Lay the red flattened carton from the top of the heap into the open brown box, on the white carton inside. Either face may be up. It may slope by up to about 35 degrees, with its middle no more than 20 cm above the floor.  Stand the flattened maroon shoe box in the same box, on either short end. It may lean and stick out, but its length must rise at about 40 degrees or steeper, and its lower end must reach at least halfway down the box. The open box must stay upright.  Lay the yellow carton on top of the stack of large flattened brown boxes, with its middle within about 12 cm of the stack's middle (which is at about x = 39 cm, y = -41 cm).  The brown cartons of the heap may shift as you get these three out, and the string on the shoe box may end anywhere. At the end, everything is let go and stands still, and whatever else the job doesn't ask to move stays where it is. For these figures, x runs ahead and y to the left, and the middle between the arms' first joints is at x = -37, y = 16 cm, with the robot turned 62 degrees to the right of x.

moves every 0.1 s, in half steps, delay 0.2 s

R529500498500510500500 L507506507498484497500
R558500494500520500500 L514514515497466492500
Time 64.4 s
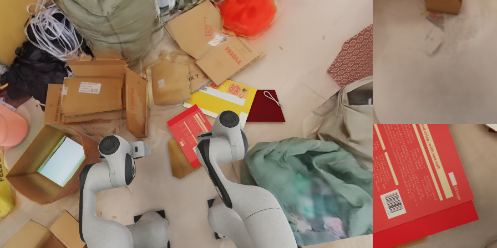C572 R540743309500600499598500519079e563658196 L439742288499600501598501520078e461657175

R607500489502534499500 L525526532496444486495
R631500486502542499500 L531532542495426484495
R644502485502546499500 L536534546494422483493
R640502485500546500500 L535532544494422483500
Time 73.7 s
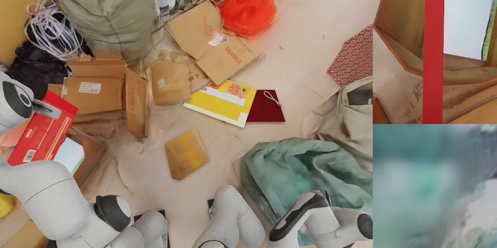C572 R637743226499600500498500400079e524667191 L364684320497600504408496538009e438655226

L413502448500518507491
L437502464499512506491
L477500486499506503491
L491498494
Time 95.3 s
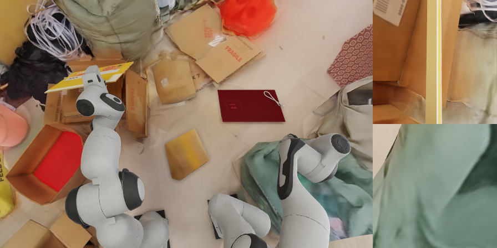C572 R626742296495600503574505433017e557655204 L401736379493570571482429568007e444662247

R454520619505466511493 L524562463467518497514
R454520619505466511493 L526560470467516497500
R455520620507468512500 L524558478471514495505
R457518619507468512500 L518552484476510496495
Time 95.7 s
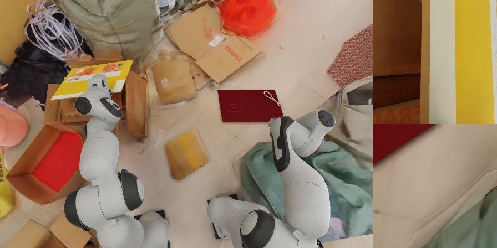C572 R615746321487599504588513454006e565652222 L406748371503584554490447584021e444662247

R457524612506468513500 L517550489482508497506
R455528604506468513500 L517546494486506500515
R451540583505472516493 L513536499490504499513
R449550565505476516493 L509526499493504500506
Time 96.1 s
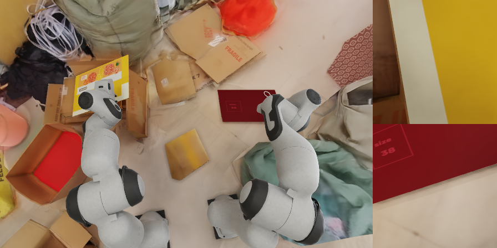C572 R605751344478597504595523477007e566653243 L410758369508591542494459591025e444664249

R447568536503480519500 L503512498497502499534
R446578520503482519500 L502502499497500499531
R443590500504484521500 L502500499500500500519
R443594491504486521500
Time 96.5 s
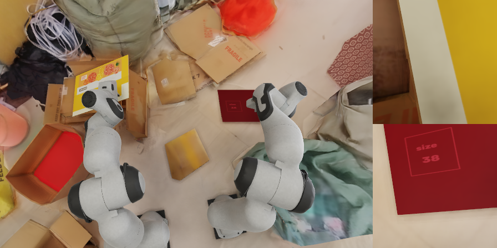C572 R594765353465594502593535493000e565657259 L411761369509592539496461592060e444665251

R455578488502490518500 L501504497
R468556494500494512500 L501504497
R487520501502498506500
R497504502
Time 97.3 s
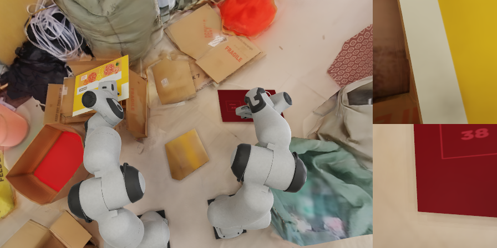C572 R584782351453588500588547500000e564662269 L411762369509592539496461592060e444665251

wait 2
R500516504 L500478496
R499532510 L499458491
R501564521 L498424482
R499584529 L498408478
R501590528 L518418487498506501500
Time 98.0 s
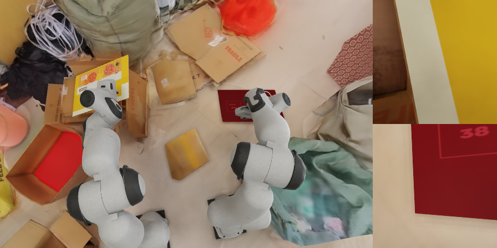C572 R584786352452588500588548500000e565664272 L411756368509591540496460592060e445663248

R501584523 L537438495498514501500
R502570515 L571474515501524502500
R501564509 L591492525502530503500
R500550504 L613510533505534504495
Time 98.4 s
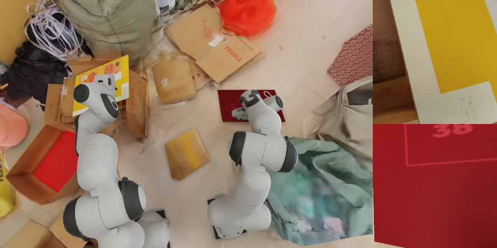C572 R583803356452588499588548500000e566673283 L416741366511591539503460592060e447659240

R500538504 L620518540506538506495
R503526505 L619522543505540504495
R503528505 L618522541505538504500
R503528505 L616522538505536504500
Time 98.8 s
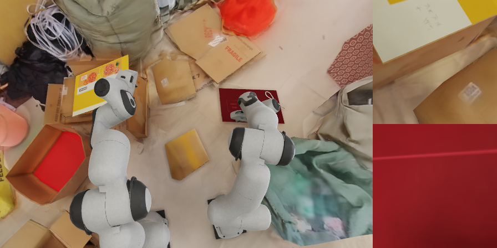C572 R583812356452588499588548500000e567679289 L444743373520591538533458585052e451660244

R503524505 L616526534507534503500
R503520505 L613530526506528501500
R503520505 L610534521506524501500
R503518505 L608538510507520500500
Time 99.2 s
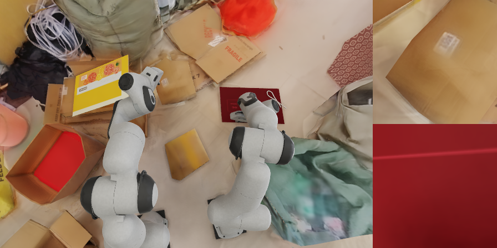C572 R583814356452588500588548501000e568680289 L469748380527590536553455572052e455664251

R503518505 L607542508507518500500
R503518505 L604546503508516497500
R503518505 L605546502508514497500
R503518505 L605546502508514497500
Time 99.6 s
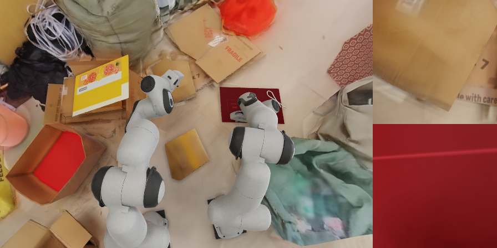C572 R583814356452588500588548500000e568680289 L492757381532588535563452561052e460669256

R503518505 L607546501507514500500
R503518505 L606546504508514497500
R503518505 L605546505508514497500
R503518505 L605546505508516497500
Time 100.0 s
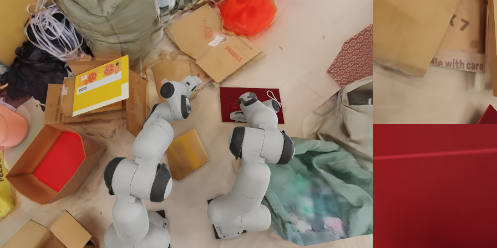C572 R583814356452588500588548500000e568680289 L512765380536586537568449553052e465674262

R503518505 L606546504507516500500
R503518505 L600546505507512500500
R503518505 L590550507506510498500
R503518505 L571554512504508500500
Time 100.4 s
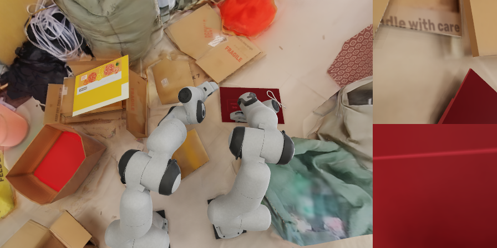C572 R583814357452588500588548500000e568680290 L537776379542583537573445540052e474684269

R503518505 L563556514504508500500
R503518505 L549558518504506500500
R503518505 L539562520
R503518505 L526564522
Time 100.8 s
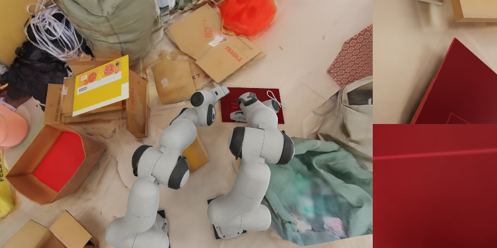C572 R583814357452588500588548500000e568680290 L551788381545582537575443534052e480696274

R503518505 L522564524
R503518505 L517550520
R503518505 L512536516
R503518505 L505514508
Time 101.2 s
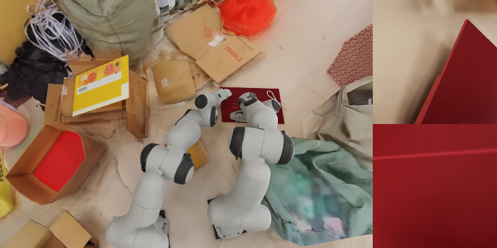C572 R583814357452588500588548500000e568680290 L555801384545581537575443534052e484707278

R503518505 L502504503
R503518505
R503518505
R503518505
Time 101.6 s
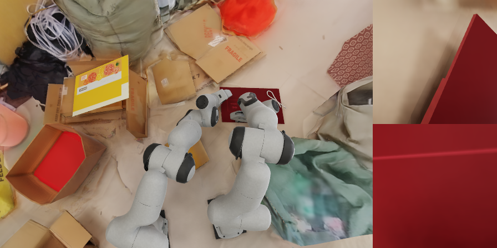C572 R583814357452588500588548500000e568680290 L556803385545581537575443534052e485711279

R503518505
R503518505
R503518505
R503518505 L506510506
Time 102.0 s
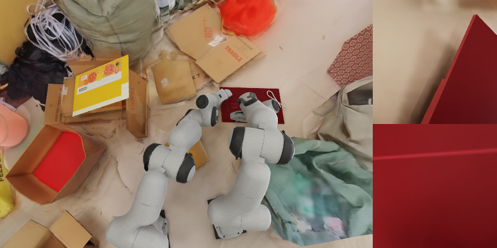C572 R583814357452588500588548500000e568680290 L556803385545581537575443534052e486712279

R503518505 L509520511
R503518505 L520536520
R503518505 L525542525499502498500
R503518505 L530532529
R503518505 L528518530
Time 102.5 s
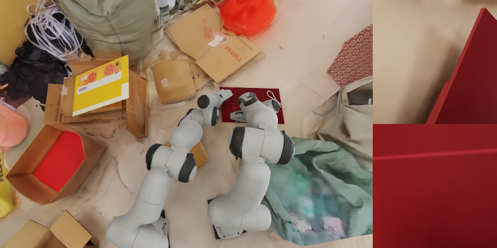C572 R583814357452588500588548500000e568680290 L559809388545582536575443534052e488720279

R503518505 L524504523
R503518505 L520502516
R503518505 L507500507
R503518505 L502498503
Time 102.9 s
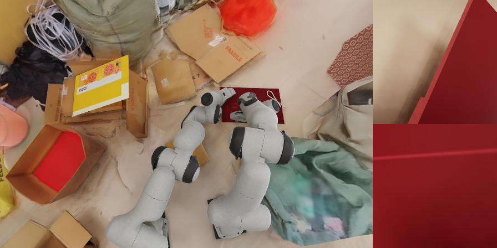C572 R583814357452588500588548500000e568680289 L564812392545582536575443534052e491730279

R503502505 L500496500500500500460
R503484505 L500496500500500500460
R500500500500500500500 L500500500500500500460
R500500500 L500500500500500500467
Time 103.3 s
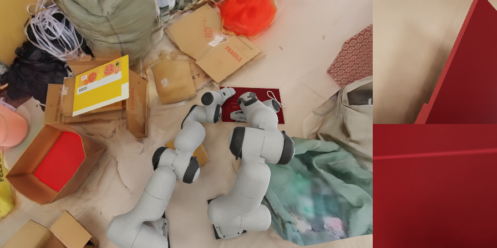C572 R583813357451587500587548500000e568680289 L563813393545582536576444534037e491732279

R499506498 L501504497500500500470
R499500498 L503496501500500500471
R499502498 L501502497500500500471
R499504498
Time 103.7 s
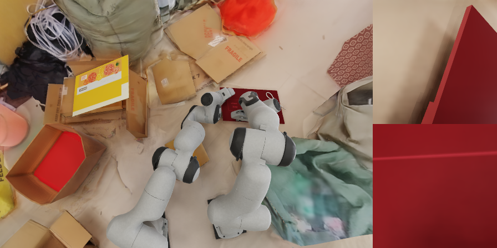C572 R584811357451587501587549501000e568678288 L563813393544582537576444534028e491733279

R499506498
R499506498
R501506497
R499506498 L500490496499500498514
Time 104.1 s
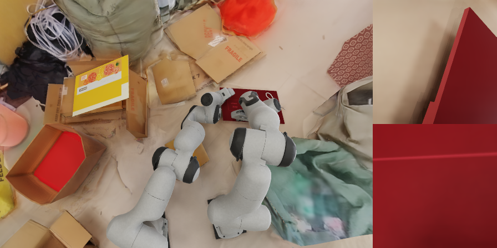C572 R584810357451587501587549501000e568678288 L562814393544582537576444534026e491732279

R499506498 L498482494499500498509
R499506498 L495478492499500498524
R500504500 L490482492500500500516
R500510504499506498500 L490496495500500500510
R500516507498512497500 L496500498
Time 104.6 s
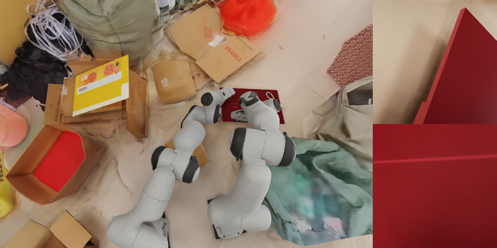C572 R583811357452587500587548500000e568678288 L562811392544582536576444534049e491728279

R498522508501508497500
R497522507
R500526504
R502528503
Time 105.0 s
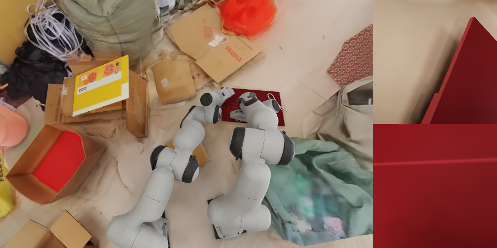C572 R583813357453588502588547496000e568679289 L561811391544582536576444534049e490727279

R504526502
R504524502
R504524502
R504524502
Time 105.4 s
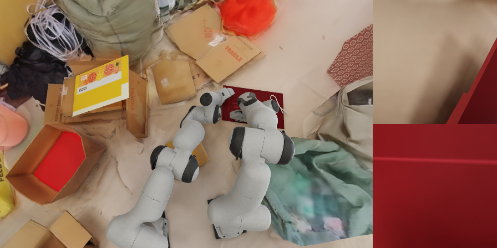C572 R583814358452588502588548496000e568680289 L561811392545582536575444534049e490728279

R504524502
R504524502
R504524502
R504524502
R504524502 L503500501
R504524502 L508500502
R504524502 L516500507502502499500
R504524502 L524502511
R504524502 L522504512500502500506
R504524502 L519504512500502500506
R504524502 L515502512500500500505
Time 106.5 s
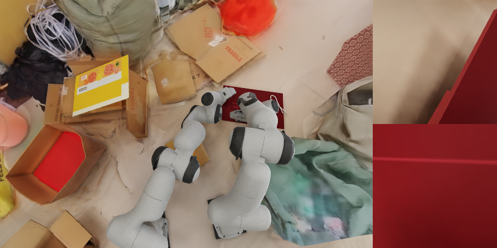C572 R583814358452588502588548496000e568680289 L565811393546581536575443533050e491732279

R504524502 L513504513
R504524502 L510504508
R504524502 L510502505
R504518502 L508500502
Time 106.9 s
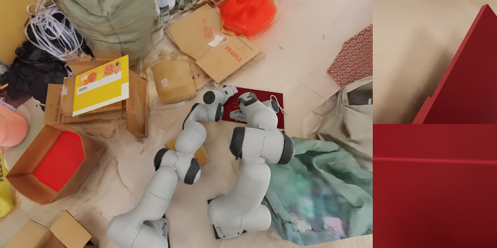C572 R583814358452588502588548496000e568680289 L567811395546581536575443533053e493738278

R504512502 L507498500
R504498502 L506498498500500500490
R504484502 L506498498500500500490
R503468501 L506496498500500500460
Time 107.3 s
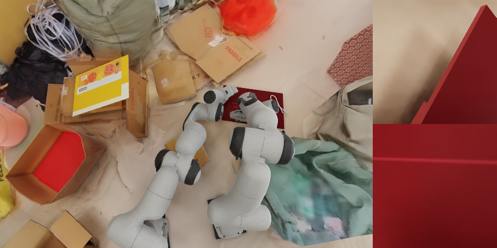C572 R583814358453588502588548496000e568679289 L567812395546581536575443533050e493741278

R499458498 L506496498500500500460
R498464497 L502498499500500500468
R494484494 L503496498500500500475
R497494495 L499502498498500501476
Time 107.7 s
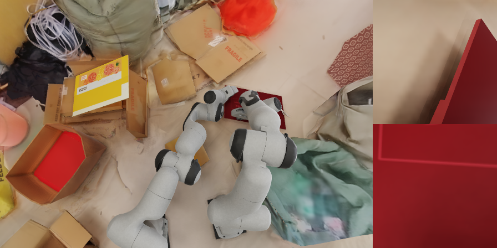C572 R584806359453588503588547496000e567676286 L568811395546581536575442532024e493741278

R498494497 L497502499498500501477
L498500501501500502477
hold
hold
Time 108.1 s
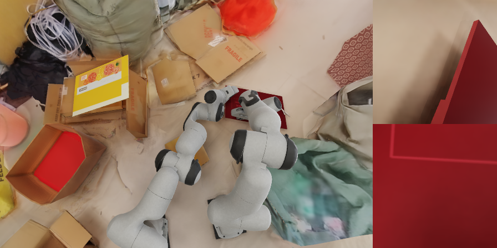C572 R583806358453588503588547496000e567675285 L568811395546581536575443533023e493741278

hold
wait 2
R510478489 L494488499
R519458478 L492476495503498501490
R534418464498502497500 L487454491506498498490
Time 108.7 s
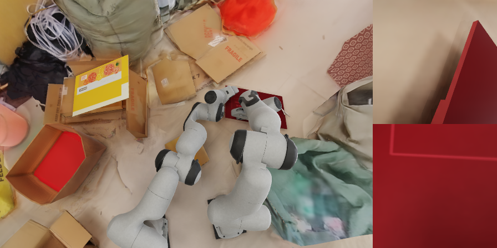C572 R584805358453588502588547496000e567674284 L568811395546581536575443532022e493739278

R542398457498504494500 L485444488509498499490
R542378462495510482500 L483438485509498499480
R538372471494514471500 L483436485509498499482
R533366481493516462500 L484430486511498498483
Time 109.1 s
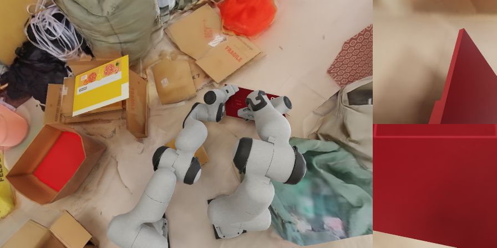C572 R593785350458591503590542491000e567663269 L566799394545579542574441531017e492723278

R534364483493518459500 L483426485512498500484
R541370472493520462500 L482418483512498500485
R540376466492520465500 L482412483513498499486
R536394452493522474500 L479406485514498500487
